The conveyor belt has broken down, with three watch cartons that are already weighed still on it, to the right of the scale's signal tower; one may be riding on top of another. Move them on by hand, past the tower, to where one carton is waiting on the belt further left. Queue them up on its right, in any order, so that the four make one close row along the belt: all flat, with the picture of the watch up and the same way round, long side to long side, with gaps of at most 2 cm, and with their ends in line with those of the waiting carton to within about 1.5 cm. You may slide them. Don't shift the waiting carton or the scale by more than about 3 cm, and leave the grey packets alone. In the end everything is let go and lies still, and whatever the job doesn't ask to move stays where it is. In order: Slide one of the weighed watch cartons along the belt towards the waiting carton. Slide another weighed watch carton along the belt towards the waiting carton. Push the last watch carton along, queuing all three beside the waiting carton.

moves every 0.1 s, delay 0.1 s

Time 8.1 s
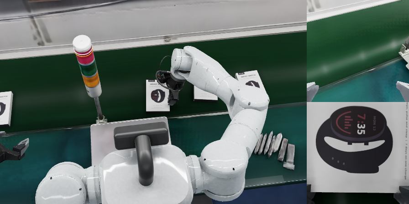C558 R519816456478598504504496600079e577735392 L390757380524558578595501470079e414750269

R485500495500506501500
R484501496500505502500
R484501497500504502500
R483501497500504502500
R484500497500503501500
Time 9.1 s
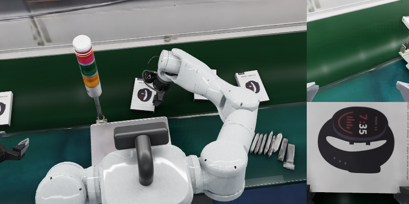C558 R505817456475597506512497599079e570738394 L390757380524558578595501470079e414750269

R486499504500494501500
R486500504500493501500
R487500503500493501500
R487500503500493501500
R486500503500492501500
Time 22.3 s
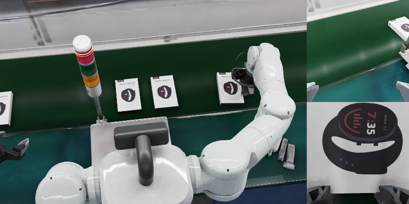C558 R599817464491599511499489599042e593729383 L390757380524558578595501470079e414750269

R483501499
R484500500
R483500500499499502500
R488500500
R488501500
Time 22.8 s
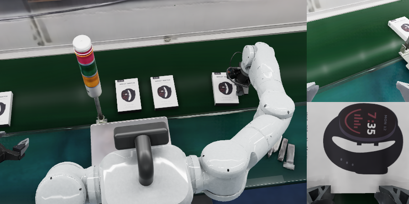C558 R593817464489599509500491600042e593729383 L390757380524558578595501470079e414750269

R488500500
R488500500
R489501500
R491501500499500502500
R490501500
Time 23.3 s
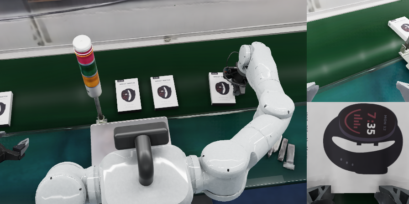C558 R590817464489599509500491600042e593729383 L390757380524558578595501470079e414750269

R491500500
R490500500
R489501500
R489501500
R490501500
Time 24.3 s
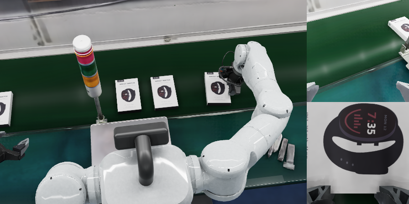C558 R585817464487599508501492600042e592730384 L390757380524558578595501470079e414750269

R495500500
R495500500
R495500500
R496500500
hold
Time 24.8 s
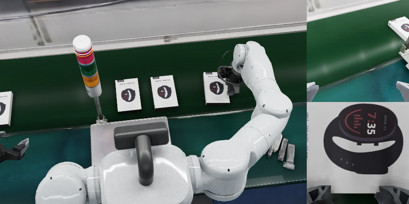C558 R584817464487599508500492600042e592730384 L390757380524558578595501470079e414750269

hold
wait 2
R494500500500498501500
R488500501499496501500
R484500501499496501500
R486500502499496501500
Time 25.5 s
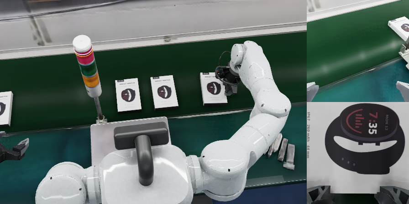C558 R580817464485599506497493600042e591730385 L390757380524558578595501470079e414750269

R492499502
R491499502500498500500
R490499501
R486500500500498500500
R486500501500497500500
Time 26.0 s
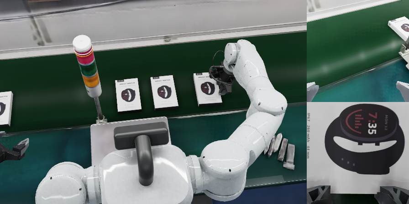C558 R574817464484599504492494600042e588730387 L390757380524558578595501470079e414750269

R490500501
R490499500
R489499500500499500500
R487499499
R487500499
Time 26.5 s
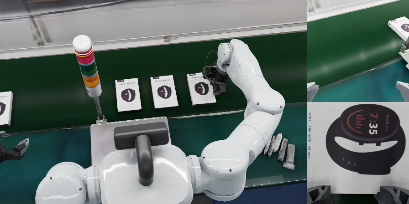C558 R567817464484599503489495599042e587731387 L390757380524558578595501470079e414750269

R489500500500499501500
R489500500
R488500499
R486500498
R486500498500501500500e498496503
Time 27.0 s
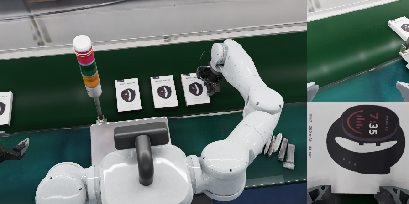C558 R560817464483599503488495599042e586731388 L390757380524558578595501470079e414750269

R490500499e498495503
R491499500
R489499500
R486500500
R490500500
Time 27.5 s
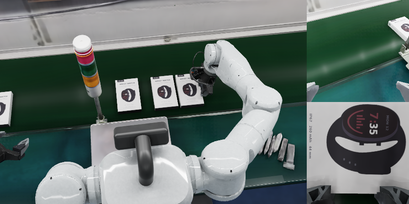C558 R554817463483599503489495599042e585730389 L390757380524558578595501470079e414750269

R490500500500500501500
R489500499
R485500499
R484500499
R485500499500500501500
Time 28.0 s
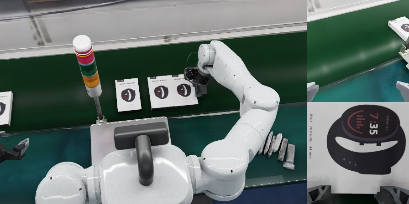C558 R548817462483598503489495599042e584730390 L390757380524558578595501470079e414750269

R485500498
R485500498
R486500499
R486500499500500502500
R486500499
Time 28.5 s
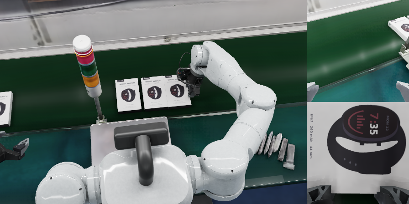C558 R540817461481598502489496599042e582731391 L390757380524558578595501470079e414750269

R486500499
R484500499
R484500499500499501500
R484500498
R485500499
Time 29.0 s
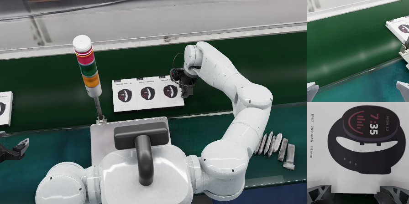C558 R533817461480598502489496599042e579732392 L390757380524558578595501470079e414750269

R485500499500500501500
R485500499
R485500498500500502500
R484500498
R484500498500500502500
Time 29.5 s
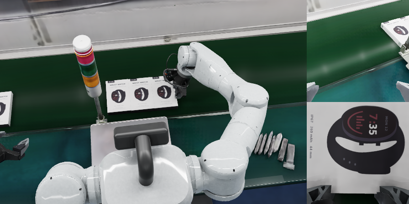C558 R526817460479598502489496599042e577732393 L390757380524558578595501470079e414750269

R483500498
R484500498500499502500
R484500499
R485500499
R486500499500500502500
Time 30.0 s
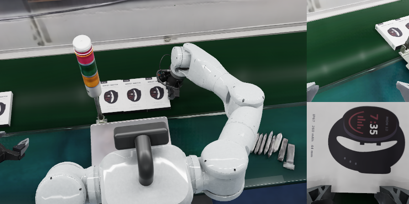C558 R518817459477597501488496599042e574733394 L390757380524558578595501470079e414750269

R486500500500501503500
R486500499
R485500499500500502500
R484500499500499503500
R484501499499500503500
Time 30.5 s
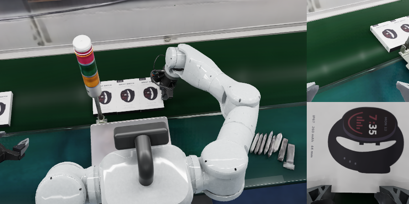C558 R511817458473596501489496599042e571735395 L390757380524558578595501470079e414750269

R486501499500500502500
R487500499500500502500
R486500499500500503500
R485500499500500503500
R486500499500500503500
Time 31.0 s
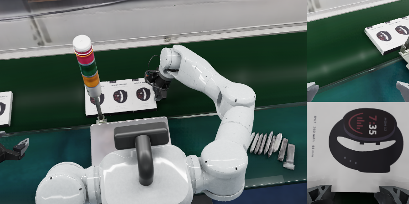C558 R503817457469595501488496599042e568736396 L390757380524558578595501470079e414750269

R485500499500500503500
R486500499500501503500
R485500499500501503500
R485500499499500503500
R486501499
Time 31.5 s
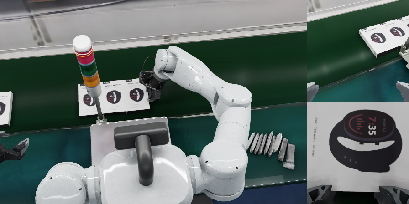C558 R496817456465594500489495599042e565737396 L390757380524558578595501470079e414750269

R487501500500500503500
R486500499500500503500
R486500499500500503500
R485500499500500503500
R486500499500500503500
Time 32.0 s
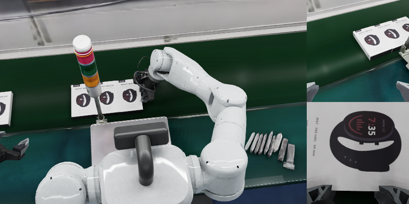C558 R489817456461592500488495599042e561739396 L390757380524558578595501470079e414750269

R485501499500500503500
R485500499500500504500
R487500499500500503500
R488501499500501503500
R486500500500501503500
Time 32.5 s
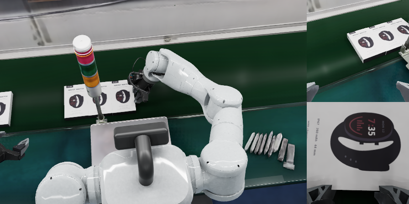C558 R482817455456590499488495599042e558740396 L390757380524558578595501470079e414750269

R485500499500500503500
R485500499500500503500
R486501499500500503500
R486501500500500503500
R485501499499500504500
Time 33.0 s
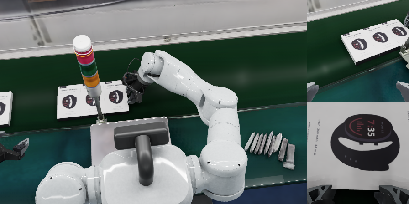C558 R475817454452588499488494599042e555741396 L390757380524558578595501470079e414750269

R486500499500500503500
R487501499500500502500
R486501499500500502500
R485500499500500503500
R485500499500500503500
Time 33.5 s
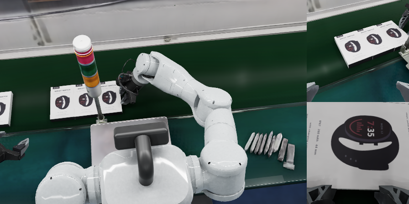C558 R467817453448585499488494599042e550742396 L390757380524558578595501470079e414750269

R486501500
R486501500500500503500
R490500500
R491500500
R488500500500501502500
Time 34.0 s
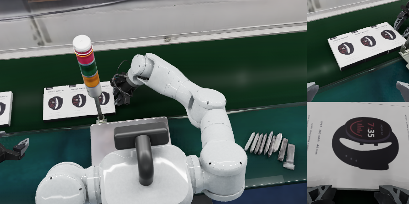C558 R461817452445583498487494599042e546743396 L390757380524558578595501470079e414750269

R485500499
R486500499501500502500
R486500500501500502500
R485501499500500503500
R491501501
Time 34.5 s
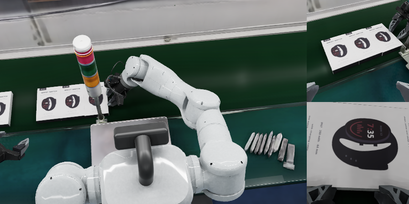C558 R453817452442581499487493599042e541744396 L390757380524558578595501470079e414750269

R491501500
R488500500501500501500
R485500499501500502500
R485500499501500502500
R487500499501501502500
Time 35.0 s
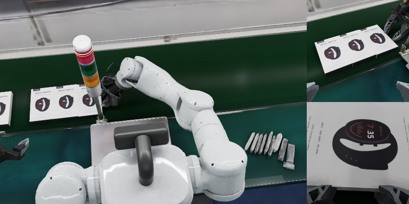C558 R447817451440580499487492599042e536744395 L390757380524558578595501470079e414750269

R486500499
R490501499500500502500
R489500499
R488501500501501501500
R486500499502501501500
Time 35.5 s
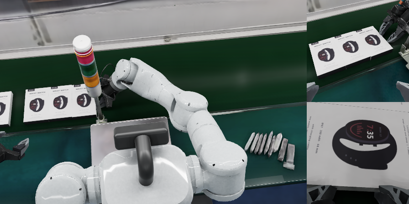C558 R440817450437578500488490599042e530744394 L390757380524558578595501470079e414750269

R485500498501500502500
R487501499
R486501499501500501500
R490500499
R490500500
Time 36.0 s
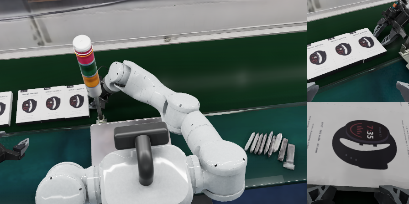C558 R433817449436577501488489599042e524743392 L390757380524558578595501470079e414750269

R489500501501501500500
R486499500e485496495
R490500500501500501500
R504476502e526500511
R516453504
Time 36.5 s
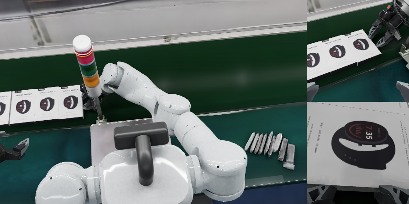C558 R428816448435576501488488599042e519741391 L390757380524558578595501470079e414750269

R528447513502500500536
R534451520502500500536
R524472516502501500523
R510490510502502500505
R503501502
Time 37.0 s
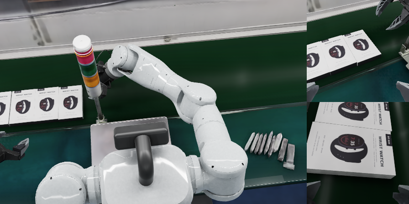C558 R438796452435576502488487598078e537738398 L390757380524558578595501470079e414750269

R503502503
R504502504
R504502504
R503501504
R502501502
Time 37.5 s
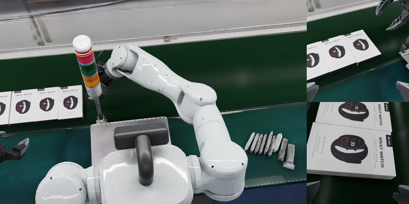C558 R438796452435576503488487598078e538738398 L390757380524558578595501470079e414750269

hold
hold
hold
hold
hold
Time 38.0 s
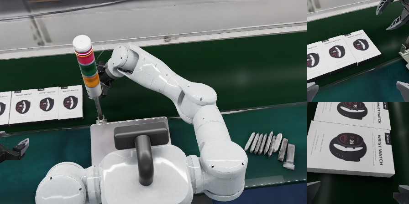C558 R438796452435576503489487598078e538738398 L390757380524558578595501470079e414750269

hold
hold
hold
hold
hold
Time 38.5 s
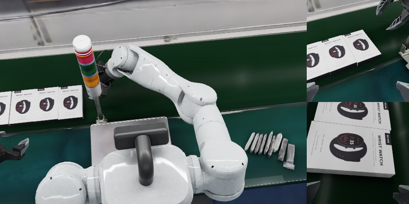C558 R438796452435576503489487598078e538738398 L390757380524558578595501470079e414750269

hold
hold
hold
hold
hold
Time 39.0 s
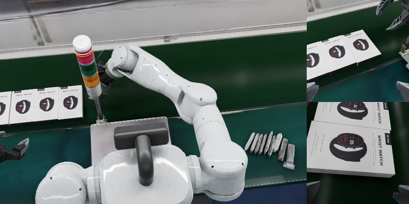C558 R438796452435576503489487598078e538738398 L390757380524558578595501470079e414750269

done
